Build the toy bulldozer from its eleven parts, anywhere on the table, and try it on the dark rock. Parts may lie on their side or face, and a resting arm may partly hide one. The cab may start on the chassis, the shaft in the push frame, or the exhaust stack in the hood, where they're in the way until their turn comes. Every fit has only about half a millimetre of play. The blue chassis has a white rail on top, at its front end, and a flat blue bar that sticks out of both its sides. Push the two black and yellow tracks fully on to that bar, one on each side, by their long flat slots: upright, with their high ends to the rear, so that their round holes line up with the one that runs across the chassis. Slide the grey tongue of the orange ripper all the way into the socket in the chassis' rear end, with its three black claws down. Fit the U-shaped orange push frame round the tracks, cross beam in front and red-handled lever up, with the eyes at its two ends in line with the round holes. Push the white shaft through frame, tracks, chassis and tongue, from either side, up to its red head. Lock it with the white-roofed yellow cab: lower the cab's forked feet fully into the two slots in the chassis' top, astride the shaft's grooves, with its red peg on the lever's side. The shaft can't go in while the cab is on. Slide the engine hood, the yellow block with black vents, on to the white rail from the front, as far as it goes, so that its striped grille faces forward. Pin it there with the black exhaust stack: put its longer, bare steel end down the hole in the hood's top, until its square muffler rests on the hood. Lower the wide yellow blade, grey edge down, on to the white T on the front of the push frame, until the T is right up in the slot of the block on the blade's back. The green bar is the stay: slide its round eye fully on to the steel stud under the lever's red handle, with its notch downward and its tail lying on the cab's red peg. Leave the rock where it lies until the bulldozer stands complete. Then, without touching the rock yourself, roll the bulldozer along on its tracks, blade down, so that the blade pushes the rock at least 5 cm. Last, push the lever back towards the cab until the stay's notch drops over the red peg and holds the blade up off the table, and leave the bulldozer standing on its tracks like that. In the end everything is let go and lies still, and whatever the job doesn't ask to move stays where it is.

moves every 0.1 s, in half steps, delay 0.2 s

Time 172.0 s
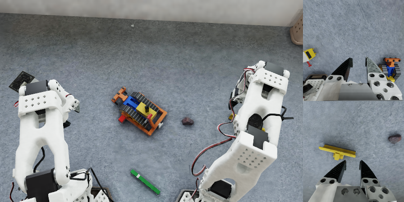C566 R552626303502600501406501534020 L459620295498600508546494589026

R556514483503528499500 L503516477483448494500
R526508493501512498500 L504516475481446493500
R512506495500506500500 L504516475480422490500
R512504495500506500500 L504516475480412490500
R512504495500506500500 L505516478482412491500
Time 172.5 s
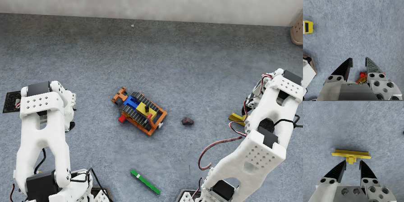C566 R559629300501600501411501545020 L458620295498600508484492598026

R512502495500506500500 L485516463481434493506
R512502495501506498500 L463516450480458495506
R512500495501506498500 L457516443480462495506
R512500495500506500500 L464516444481464493500
R508500497 L469518442480466490500
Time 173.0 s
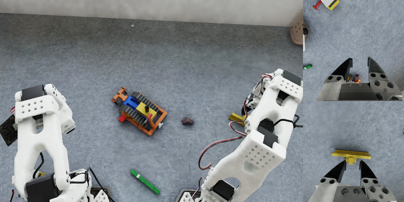C566 R559629300501600501411501546020 L453620292497600508434492575031

R505500498 L472518439480464490500
R504500500 L479516440483464489500
L481514439484464487500
L487516437484464487500
L491516437485464486500
